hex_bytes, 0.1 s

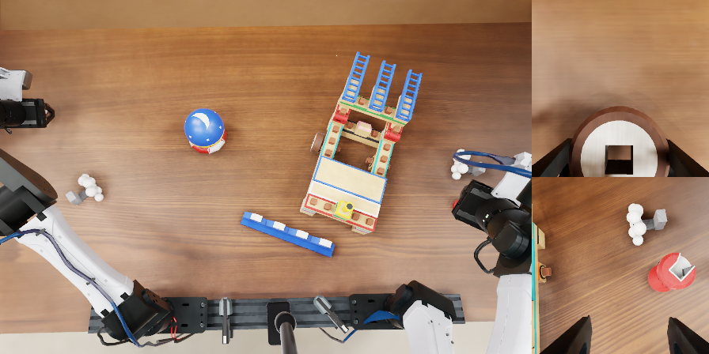R 388 586 147, 27 82 51, 89 -1 -45, 48. L -563 750 406, 4 89 46, 100 -4 -1, 51. Camera 780, 0 95 30, 100 0 0

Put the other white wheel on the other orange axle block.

8008008008008008007B97F98028088008077FFE36
